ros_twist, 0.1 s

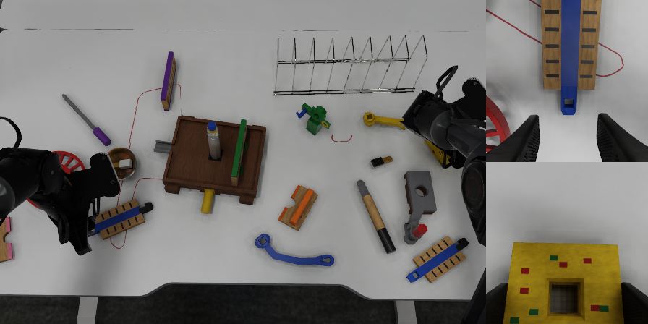R 426 -414 38, 25 -56 -79, -91 -40 0, 81. L 236 282 64, 0 0 -100, -90 -44 1, 42. Camera -7 -10 853, 42 1 -91, 2 -100 -1

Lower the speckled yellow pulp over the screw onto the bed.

right_twist: {linear: {x: 0.010, y: -0.005, z: 0.005}, angular: {x: -0.02, y: -0.02, z: 0.01}}
right_gripper: {position: 0.040}
left_twist: {linear: {x: 0.000, y: 0.000, z: 0.000}, angular: {x: 0.00, y: 0.00, z: 0.00}}
left_gripper: {position: 0.042}
